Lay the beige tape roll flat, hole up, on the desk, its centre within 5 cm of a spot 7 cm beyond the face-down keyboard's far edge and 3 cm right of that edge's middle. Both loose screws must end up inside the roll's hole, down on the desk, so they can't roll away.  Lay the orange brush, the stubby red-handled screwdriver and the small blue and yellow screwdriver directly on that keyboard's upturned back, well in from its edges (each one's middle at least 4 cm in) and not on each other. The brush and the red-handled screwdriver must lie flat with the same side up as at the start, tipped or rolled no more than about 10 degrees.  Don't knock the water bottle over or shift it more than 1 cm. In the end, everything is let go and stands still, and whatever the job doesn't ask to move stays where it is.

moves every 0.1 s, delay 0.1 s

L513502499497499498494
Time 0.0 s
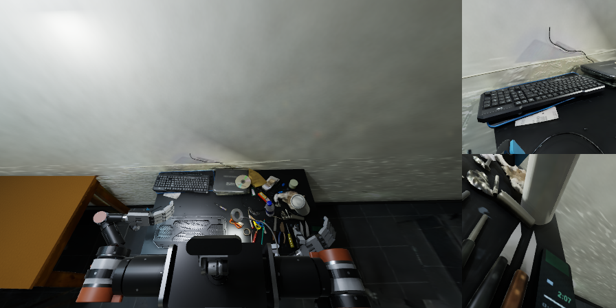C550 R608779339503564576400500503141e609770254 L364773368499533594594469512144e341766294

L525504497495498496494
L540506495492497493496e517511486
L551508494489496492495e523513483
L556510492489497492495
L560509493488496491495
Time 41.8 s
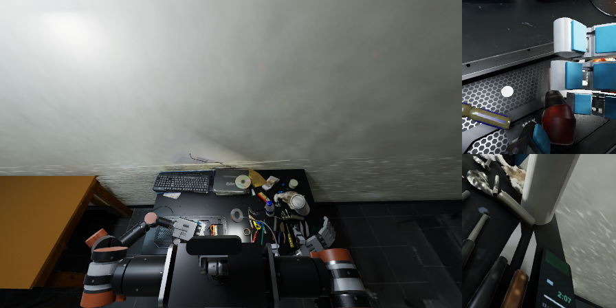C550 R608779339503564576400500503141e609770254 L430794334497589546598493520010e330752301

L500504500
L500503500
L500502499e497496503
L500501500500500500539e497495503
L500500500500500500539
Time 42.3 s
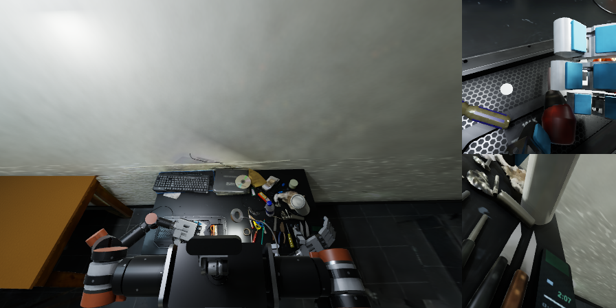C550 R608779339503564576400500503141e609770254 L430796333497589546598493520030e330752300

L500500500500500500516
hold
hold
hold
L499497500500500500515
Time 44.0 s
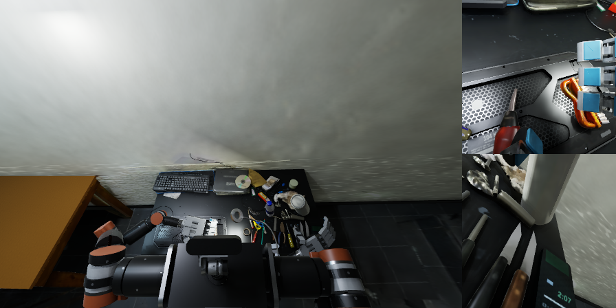C550 R608779339503564576400500503141e609770254 L451782333487590542594498534064e342751312

L560497500500491501505
L561504499500491501506
L559509499500491501505
L558512499499491502506
L556513499499492502505
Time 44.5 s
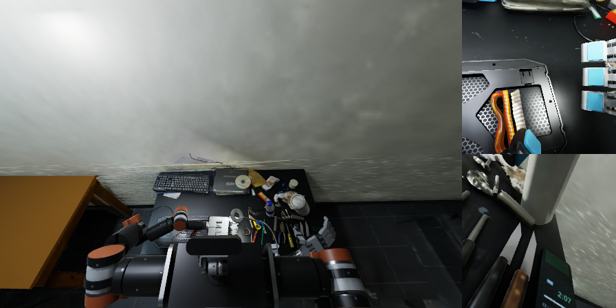C550 R608779339503564576400500503141e609770254 L483786334476589538586501551073e370755318

L548511497499493501505
L539510497499494500500
L530508498499495500500
L523505498499496501500
L512502499
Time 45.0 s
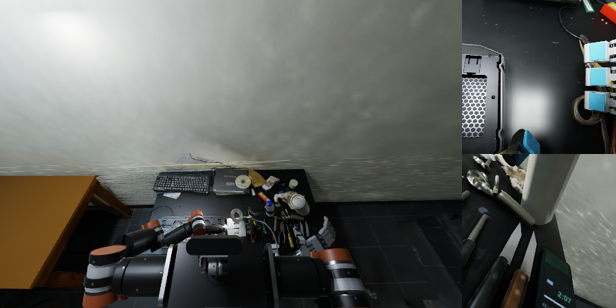C550 R608779339503564576400500503141e609770254 L503791334470589533579504561077e391758311

L503500499
hold
hold
L499507500
L498514500
L499512499
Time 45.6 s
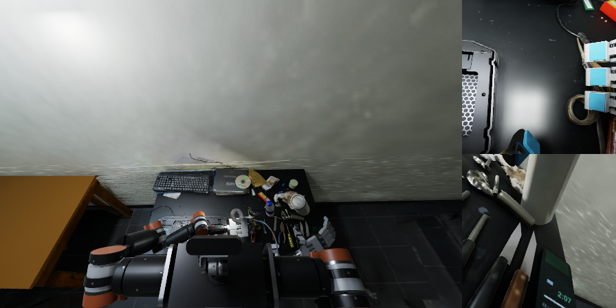C550 R608779339503564576400500503141e609770254 L503794334470590533579504561078e393758310

L500508499
L491504498
L482501496
L479501496
L479501497
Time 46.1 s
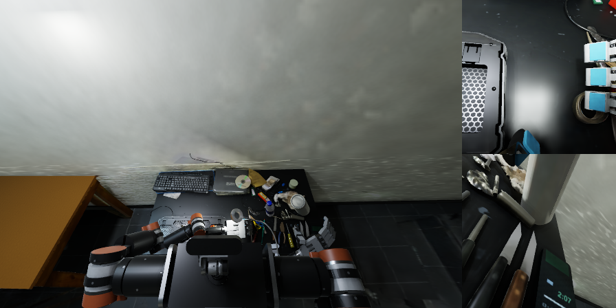C550 R608779339503564576400500503141e609770254 L497796332470590533579504561078e389760309

L485498498
L492495499
L506492503503499499500
L519491507505498497500
L527496508506498496489
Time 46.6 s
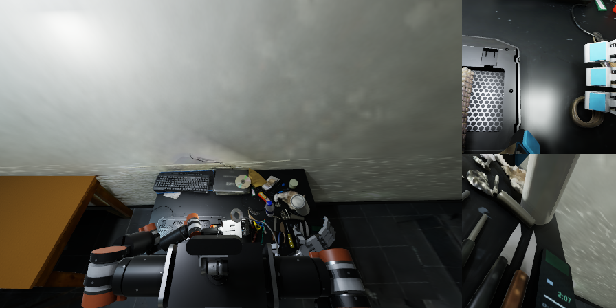C550 R608779339503564576400500503141e609770254 L497793333472589536578500562078e387761307

L530502509507497496489
L524504506505497497500
L519503504503498498500
L509501501
hold
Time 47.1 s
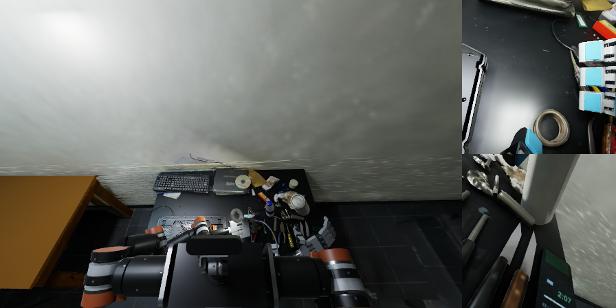C550 R608779339503564576400500503141e609770254 L508794337474587543575491565066e395761304

hold
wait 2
L500507499
L499514498
L499514499
L499512499
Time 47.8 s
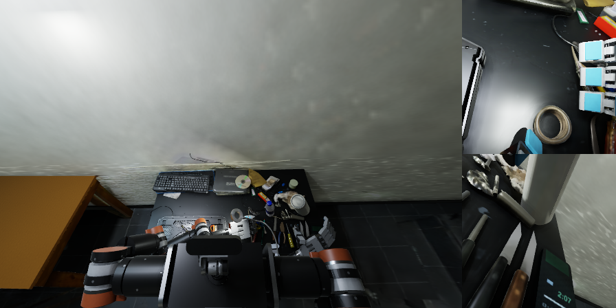C550 R608779339503564576400500503141e609770254 L508798336474587542575491565066e394761304

L499508500
L500506500
L500504500501500500486
L500502500500500500485
L500501500500500500477
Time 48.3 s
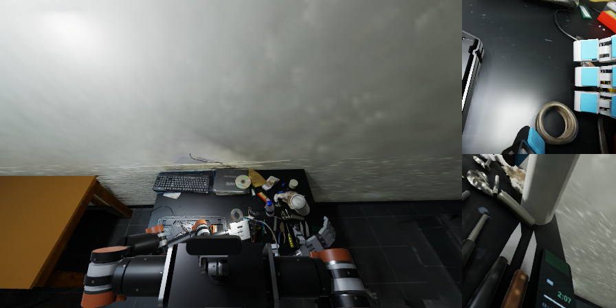C550 R608779339503564576400500503141e609770254 L508801336474587543575490565049e394761305

L500500500500500500477
L500501500
hold
hold
hold
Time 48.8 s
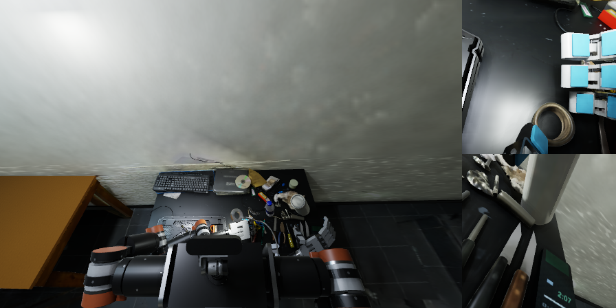C550 R608779339503564576400500503141e609770254 L508801336474587543575490565029e394761305

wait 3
L500496500
L500493500
L500484500
L500476500
L501485500
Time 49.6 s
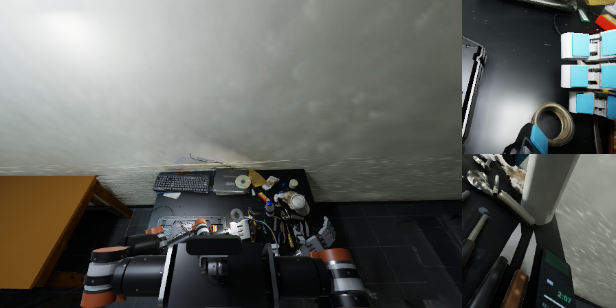C550 R608779339503564576400500503141e609770254 L507795336474587543576491565028e394761304

L501496500
hold
hold
L489495504499501500500
L479491508499502501500
L466488514498503502500
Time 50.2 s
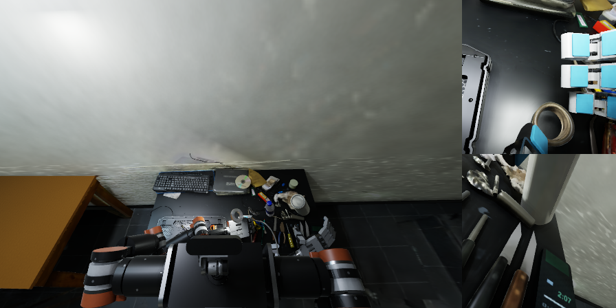C550 R608779339503564576400500503141e609770254 L503792338474587542577492564028e389760306

L456484517497505502500
L449485521497505502500
L445487523496505502500
L444491523496505502500
L443495523496505503500
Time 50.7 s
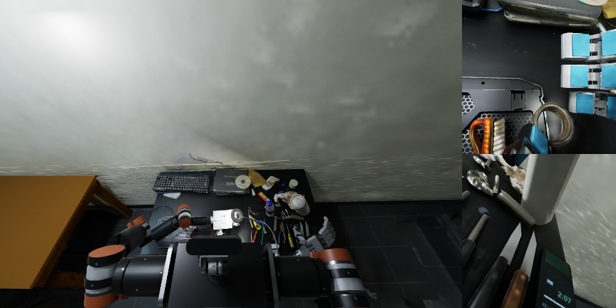C550 R608779339503564576400500503141e609770254 L476784347476589538583499556029e368755318

L444498523496506503500e463491503
L444500523496506502500e468494498
L443502521494505502500
L443503522495504503500
L444508523496504503500
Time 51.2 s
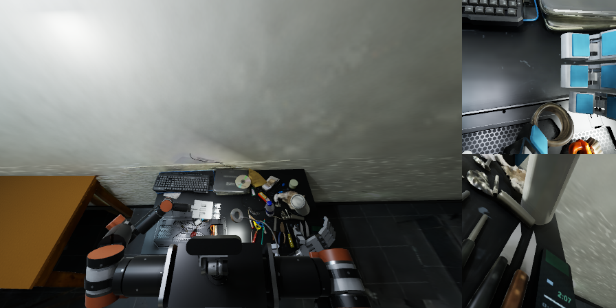C550 R608779339503564576400500503141e609770254 L445785359475591533589508545029e349749321

L446513521495505502500
L448517520495505502500
L451520519496504502500
L460517516497503502500e501498504
L467514513497503502500e505498506
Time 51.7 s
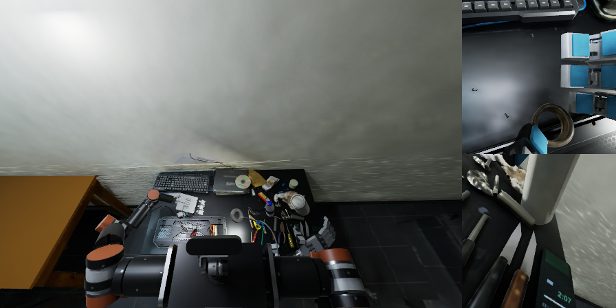C550 R608779339503564576400500503141e609770254 L417794369474592529592515535029e343744322

L475511509497503501500
L482508508
L491504505
hold
hold
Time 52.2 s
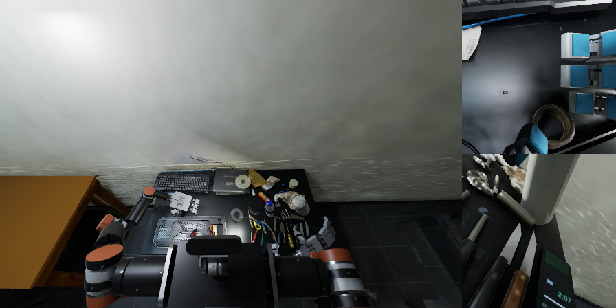C550 R608779339503564576400500503141e609770254 L409798372474593527593517533028e344743324

hold
L500503501
L500507502
L500507501
L500505500
L500505499
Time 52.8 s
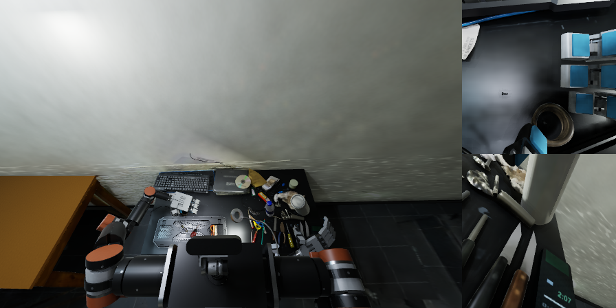C550 R608779339503564576400500503141e609770254 L409800373474593527593516533029e345743324

L500505499
L500503500
hold
hold
hold
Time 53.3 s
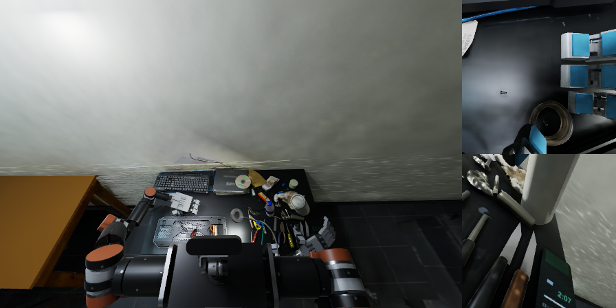C550 R608779339503564576400500503141e609770254 L409801373474593527593516533029e345744324

L494501501
L488501502
L487501504
L487500506
L489500507
L489500506500500499500
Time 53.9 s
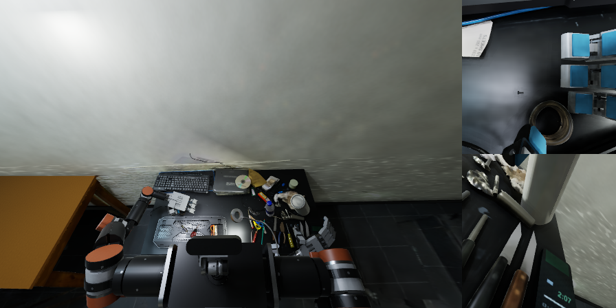C550 R608779339503564576400500503141e609770254 L403802375474593527593516532029e345742325

L492501503501500494500
L495501502501500490500
L496502500501500489500
L496502500502500488500
L497502500501499491500
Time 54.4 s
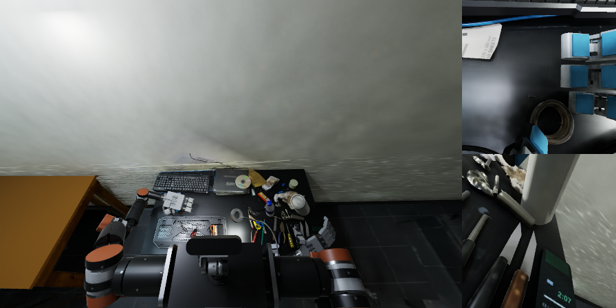C550 R608779339503564576400500503141e609770254 L400802376492595531595498532028e345743324

L498502501501499495500
L504501504505496499500
L510500506507493502500
L511502505508493503500
L512501507509492503500
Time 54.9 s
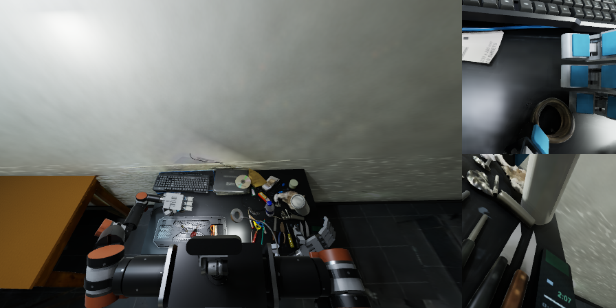C550 R608779339503564576400500503141e609770254 L403802379490591539591493540028e342748318

L512501506509491503500
L512501506509492503500
L511501506509493503500
L511500506508492503500
L504499503503494505500
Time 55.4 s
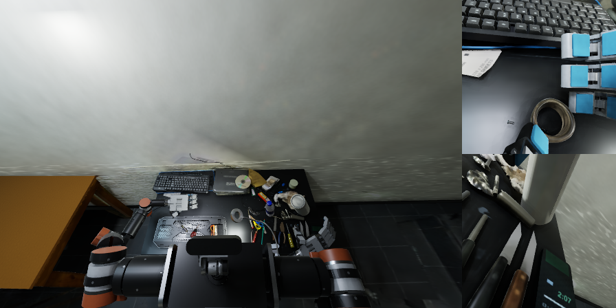C550 R608779339503564576400500503141e609770254 L410802384477582552584490553028e338753309

L497499501498496507500e499498502
L496498503497497507500e500496507
L496497503497497507500
L495497503497496508500
L495497504497496508500
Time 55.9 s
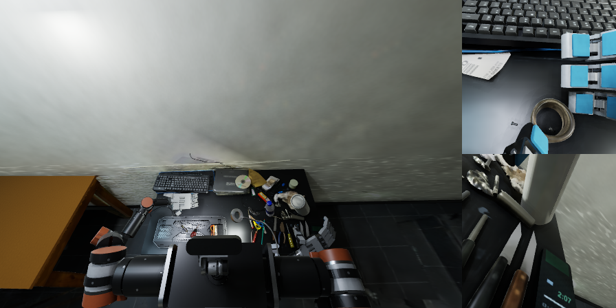C550 R608779339503564576400500503141e609770254 L408801385461581544580505560028e337752310

L490498502499498505500
L485499500
L500500500500500500500
L500500500500500500500
L493500500
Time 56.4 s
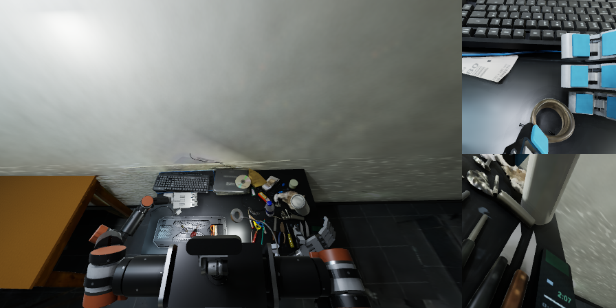C550 R608779339503564576400500503141e609770254 L406801385458580543579508561028e336750311

L497500500
hold
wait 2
L490500500
L481500500499499502500
L486501500500499498500
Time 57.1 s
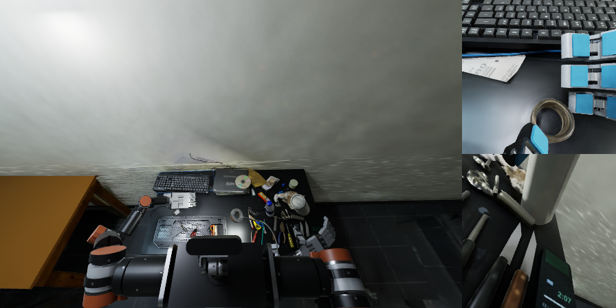C550 R608779339503564576400500503141e609770254 L401801385457580542578510561028e335750310

L495502500501500492500
L497504498500500489500
L497504499500500488500
L497504499500500489500
L498502499501499492500
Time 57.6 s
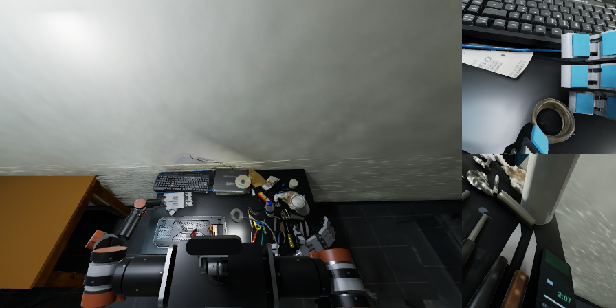C550 R608779339503564576400500503141e609770254 L399802385473586544579494561029e334753306

L499501500500499496500
hold
hold
hold
hold
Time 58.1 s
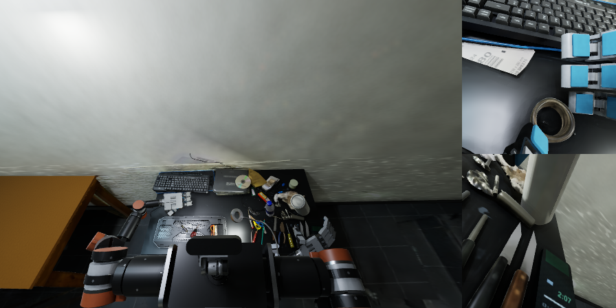C550 R608779339503564576400500503141e609770254 L398802385476587544578491561029e335754305

L501501502
L503501504
L505500505
L506500506
L507500505
L508499504
